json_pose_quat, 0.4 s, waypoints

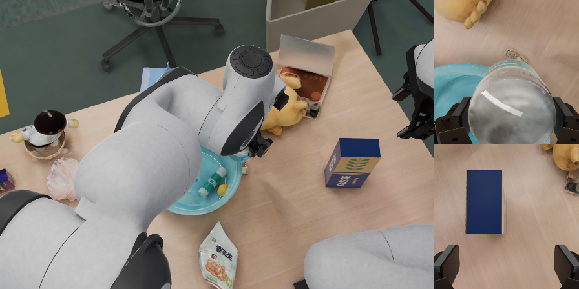R 254 -443 277, 11 29 -95, 93 -37 0, 75. L 355 -146 172, 4 0 -100, -88 -47 -4, 60. Camera -88 71 1219, 39 -15 -91, -35 -94 0
{"right": {"position": [0.254, -0.443, 0.277], "rotation": [0.089, -0.818, -0.553, -0.130], "gripper": 0.075}, "left": {"position": [0.355, -0.146, 0.172], "rotation": [0.011, -0.857, 0.515, -0.017], "gripper": 0.060}}

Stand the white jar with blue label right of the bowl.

{"right": {"position": [0.253, -0.433, 0.286], "rotation": [0.098, -0.814, -0.555, -0.143]}, "left": {"position": [0.325, -0.220, 0.150], "rotation": [0.000, -0.857, 0.515, 0.001], "gripper": 0.020}}
